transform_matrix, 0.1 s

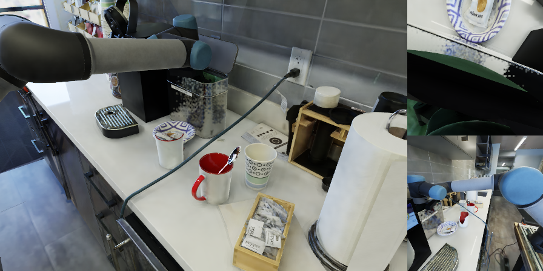R 858 185 100, 18 0 -98, -35 94 -6, 31. Camera 227 -560 545, 56 63 -53, 75 -66 1
matrix: -0.920 -0.349 0.179 0.858 -0.354 0.935 0.003 0.185 -0.169 -0.061 -0.984 0.100; gripper: 0.031

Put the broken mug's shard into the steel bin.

matrix: -0.922 -0.348 0.166 0.859 -0.353 0.936 0.002 0.181 -0.156 -0.057 -0.986 0.096; gripper: 0.000
